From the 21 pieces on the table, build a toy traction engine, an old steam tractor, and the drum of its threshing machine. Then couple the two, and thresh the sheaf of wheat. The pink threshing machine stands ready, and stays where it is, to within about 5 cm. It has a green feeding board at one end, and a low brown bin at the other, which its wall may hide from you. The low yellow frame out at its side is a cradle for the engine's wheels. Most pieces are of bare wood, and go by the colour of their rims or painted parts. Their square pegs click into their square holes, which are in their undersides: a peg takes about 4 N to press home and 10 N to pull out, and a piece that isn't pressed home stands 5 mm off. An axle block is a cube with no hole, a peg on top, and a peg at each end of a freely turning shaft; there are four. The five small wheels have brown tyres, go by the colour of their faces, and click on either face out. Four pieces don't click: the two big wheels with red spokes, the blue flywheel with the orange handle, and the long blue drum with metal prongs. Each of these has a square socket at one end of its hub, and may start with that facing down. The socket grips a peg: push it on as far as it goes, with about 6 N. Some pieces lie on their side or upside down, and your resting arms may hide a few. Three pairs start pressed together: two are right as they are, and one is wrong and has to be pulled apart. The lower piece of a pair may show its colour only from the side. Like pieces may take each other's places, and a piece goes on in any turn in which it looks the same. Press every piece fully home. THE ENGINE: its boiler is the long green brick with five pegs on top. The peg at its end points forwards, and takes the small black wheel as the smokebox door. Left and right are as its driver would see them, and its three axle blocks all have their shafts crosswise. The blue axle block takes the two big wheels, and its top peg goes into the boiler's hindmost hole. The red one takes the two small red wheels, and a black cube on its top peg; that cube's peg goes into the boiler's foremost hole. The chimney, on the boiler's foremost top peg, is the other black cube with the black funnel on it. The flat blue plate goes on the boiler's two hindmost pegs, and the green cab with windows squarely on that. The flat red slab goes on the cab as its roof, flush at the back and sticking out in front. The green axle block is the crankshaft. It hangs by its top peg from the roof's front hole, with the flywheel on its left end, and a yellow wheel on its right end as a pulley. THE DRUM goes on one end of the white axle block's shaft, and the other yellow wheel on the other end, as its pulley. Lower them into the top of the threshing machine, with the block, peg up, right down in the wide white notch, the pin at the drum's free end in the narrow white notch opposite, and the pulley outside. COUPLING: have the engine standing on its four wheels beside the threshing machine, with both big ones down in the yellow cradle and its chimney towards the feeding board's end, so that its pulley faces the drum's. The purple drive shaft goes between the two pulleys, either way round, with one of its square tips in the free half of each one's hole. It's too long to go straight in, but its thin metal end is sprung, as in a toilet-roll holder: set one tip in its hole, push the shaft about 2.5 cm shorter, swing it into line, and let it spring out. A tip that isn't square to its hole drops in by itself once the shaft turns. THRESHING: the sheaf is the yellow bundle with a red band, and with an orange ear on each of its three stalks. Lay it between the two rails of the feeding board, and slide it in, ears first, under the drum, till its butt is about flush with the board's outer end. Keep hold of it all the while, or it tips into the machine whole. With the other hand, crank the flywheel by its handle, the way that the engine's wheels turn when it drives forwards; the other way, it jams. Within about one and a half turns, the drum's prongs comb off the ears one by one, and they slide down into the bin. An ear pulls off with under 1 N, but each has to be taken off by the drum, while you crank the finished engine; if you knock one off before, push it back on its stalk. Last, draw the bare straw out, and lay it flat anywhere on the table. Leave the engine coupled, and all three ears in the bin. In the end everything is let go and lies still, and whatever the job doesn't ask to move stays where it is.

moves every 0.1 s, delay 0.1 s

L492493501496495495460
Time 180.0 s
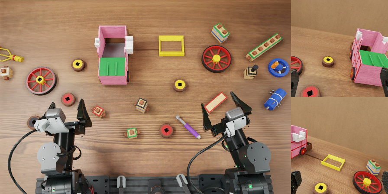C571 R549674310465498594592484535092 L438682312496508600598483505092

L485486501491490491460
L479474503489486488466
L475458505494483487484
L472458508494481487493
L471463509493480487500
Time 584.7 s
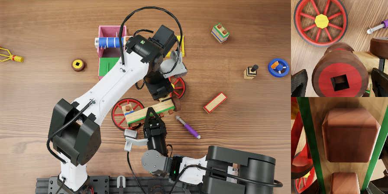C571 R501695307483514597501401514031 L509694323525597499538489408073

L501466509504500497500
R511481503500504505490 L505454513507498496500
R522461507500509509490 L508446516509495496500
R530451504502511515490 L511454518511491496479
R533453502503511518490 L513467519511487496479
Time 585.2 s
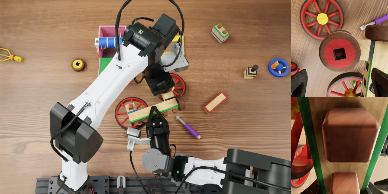C571 R505689307486515598500401515031 L509680324525597501540490409068

R531464498502509514490 L511478516509485498490
R535477492501507510490 L514494515507483499500
R538484487500505509490 L515506516507482499500
R538490485500504507490 L513514514505482499500
R531503481500500505490 L508528508502484501500
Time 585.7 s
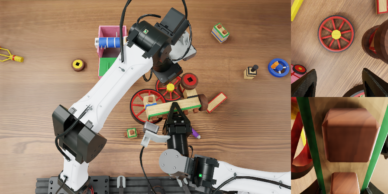C571 R520676305495513599511401513031 L515677330526595515555498416053

R525515478500497502490 L506535506501485502500
R523524477500495498490 L504537504500487502500
R516528480500493497490 L503537504500489502500
R510529483500493496490 L502538504500491502500
R506530485500493493490 L501537502500493502500
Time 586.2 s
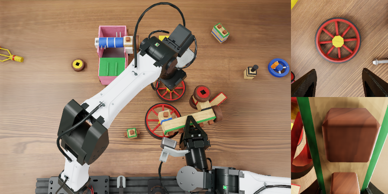C571 R530683296488513598507401514031 L518693332522596520567500425053

R504521490500495495490 L500525501500495501500
R503510495 L501519502500496500500
R502502498 L503515504501497500500
R502502499 L503517504
R502502499 L502516503
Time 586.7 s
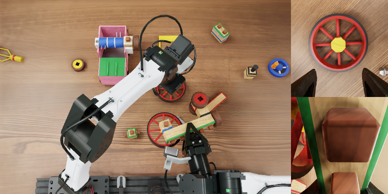C571 R531689293482515597501401515031 L519704332519596519570500429053

R502502499 L502513502
R502501500 L502509502
R502501500 L502508502
L502508502
L502508503
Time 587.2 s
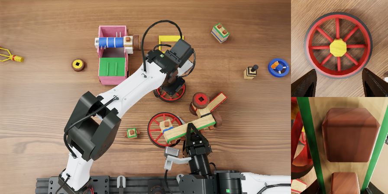C571 R531689293482514597502401515031 L519709333519596519571500429053

L501507502
L501504502
L501502502
L502500502
L502500502
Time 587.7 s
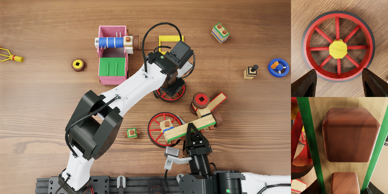C571 R531689293483514597502401515031 L519711333518596519571500429053

L501500502
L501500502
hold
L501499501
hold
hold
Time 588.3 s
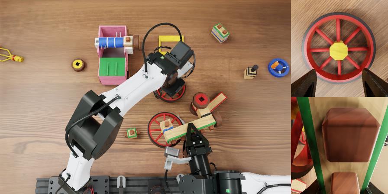C571 R531689293483514597502401515031 L519712333519596520571501430053

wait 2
L501508503
L502517506500499500500
L500517504
L498520503
L500517504
L500514505
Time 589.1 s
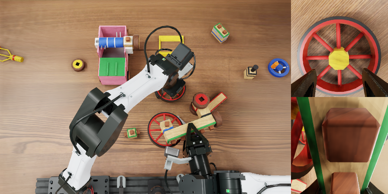C571 R531689293483514597502401515031 L521717335519596521571501430053

L499514503
L499512503
L499512503
L498510502
L498510502
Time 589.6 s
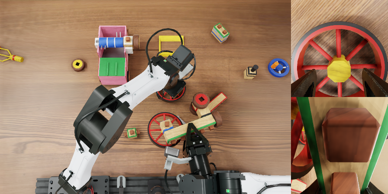C571 R531689293483514597502401515031 L522721336519596521571501430053

L498510502
L499511502
L498508501
L497506501
L497503501
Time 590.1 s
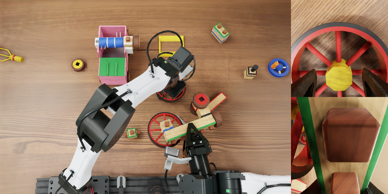C571 R531689293483514597502401515031 L522724336519596521571501430053

L498502501
L497503501
L497502502
L498502501
L499502500
hold
L500500500500500499460
L500500500500500499460
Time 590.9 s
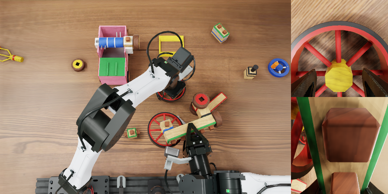C571 R531689293483514597502401515031 L522725336519596520571501430042

L500500500500500499469
L500500500500500499473
L500499500500500500473
L500499500500500500473
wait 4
R494493499496494497490
R489487499491489494490
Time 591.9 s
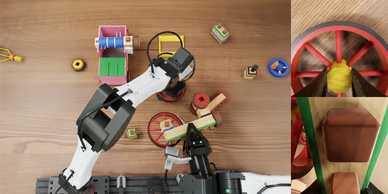C571 R532690293483515597499401515031 L522725336519596521571501430028

R481479497486485497490
R474472496483483502490
R472476493482481503490
R471481491482479503490
R467482489483477503490
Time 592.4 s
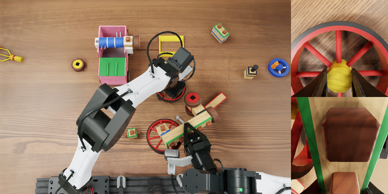C571 R528687292470534589483406531031 L522725336519596521571501430028

R463481488483475504490
R457480488484473506490 L501489500
R453480488485472506490 L503479501
R450480490488472508490 L507464506502500498490
R449476492491472510490 L514451513505500496490
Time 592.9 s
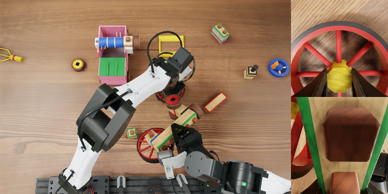C571 R517686290451552570473415545031 L520724334516597517571501430028

R455475493493475511490 L519446519507499493490
R458474496495477511490 L518442518508499492490
R459473500497478512490 L516440514508499493490
R458471503498478514490 L515436513509499492490
R467471500500481512490 L515444513509499492490
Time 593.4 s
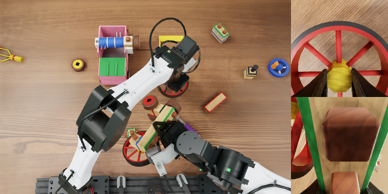C571 R503686292435555552467418547031 L523712337517597518572501430028

R469472501501481512490 L512441510509498491490
R467472506502480514490 L510436507509497491490
R465472512503480515490 L510427507511497490490
R472474505502482512490 L510435508511498490490
R476476505504481512490 L507434506511497490490
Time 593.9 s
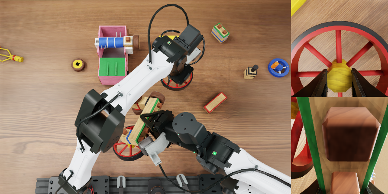C571 R494686297424550541468416543031 L525698340521595523574500433028

R477475510506481514490 L504435502510497490490
R477479516507480515490 L504430500511496489490
R481482507505482511490 L505437501511497490490
R486484505506482511490 L503435498511497489490
R488483509509481513490 L501435495511496489490
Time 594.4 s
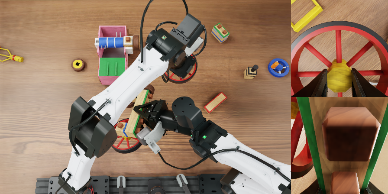C571 R489687303415541531470411536031 L526684340527592530576499436028

R491488515510481514490 L499430492511495489490
R493492506506483509490 L500438494510496490490
R497496502507482509490 L498437492510496489490
R500494503511481511490 L495438489509495489490
R506501507512481511490 L493434485510494488490
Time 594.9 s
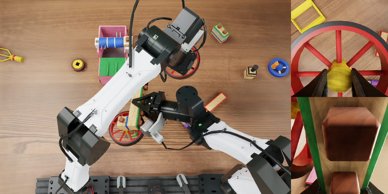C571 R487689311407529524477406523031 L525670338532588536580496439028

R505503500507484508490 L496441489510495489490
R509507495508483507490 L491442484509494489490
R514509493510483508490 L487446480507493489490
R521518494511483508490 L483445475506492489490
R516516489506485505490 L486456480505494491490
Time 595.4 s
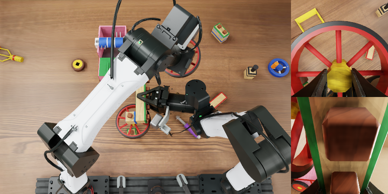C571 R491693317403516517485401507031 L522654333538582544583491445028

R508507485502487503490 L482469476502492493490
R502496485502489503490 L478480471498491494490
R502493488503491503490 L473482465497489494490
R502495490502493502490 L472485464496488495490
R502495492501493502490 L471493464495488496490
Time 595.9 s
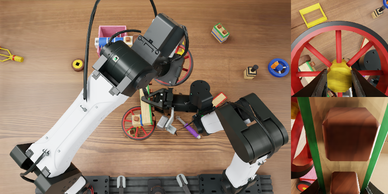C571 R494697315402514510486401503031 L514647322538581545588484454028

R502496493501494501490 L471503466493488498490
R502497495501496501490 L480503477495491499490
R501497497 L482506480495492500490
R500498499 L481512478495492502490
L476518473493492504490
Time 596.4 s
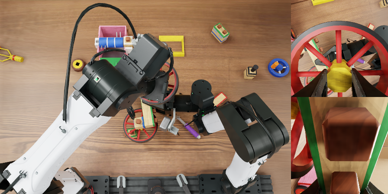C571 R494696313401513505488401502031 L504651311532586540592481467028

L482509480496494502490
L482510483496494503490
L481516481495494504490
L479521478494494506490
L484513483496495504490
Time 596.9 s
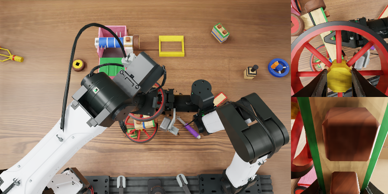C571 R494696313401512505488401502031 L496661302522592531596485477028

L489511488498496502490
L492511492500497501490
L493511493501498501490
L495507495502498501490
L496504496
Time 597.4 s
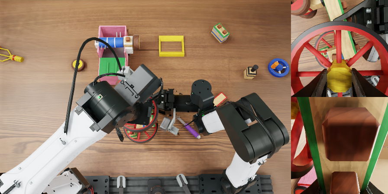C571 R494696313401512505488401502031 L492669297516595526598488482028

L497502498502499500490
L497502498
L498501498
L497502498502499500490
L498500498
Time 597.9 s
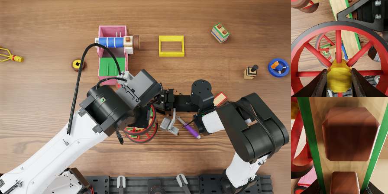C571 R494696313401512505488401502031 L491674296514596524598490483028

L499498499
L499495500503500499490
L499494500504500499490
L499493500504500499490
L499493500504500499490
L500493501503500499490
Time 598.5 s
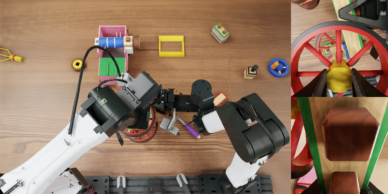C571 R494696313401512505488401502031 L491675295513596524598491484028

L500494501
L500496501
L501497501
L501497501
L501498501
